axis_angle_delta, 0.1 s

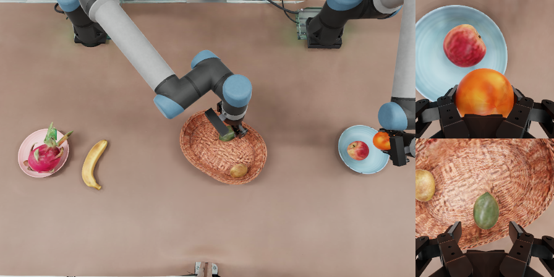R 496 98 148, 1 0 -100, -79 -61 -1, 67. L 527 661 113, -39 -11 -91, -88 -25 41, 64. Camera 824 33 1084, -29 -1 -96, -3 100 -1

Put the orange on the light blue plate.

right position: -0.1 -0.1 -5.1; rotation: -0.31 0.05 -0.95 0.4; gripper: 7.7
left position: -1.8 -0.6 -3.9; rotation: 0.47 0.77 0.44 0.1; gripper: 2.5
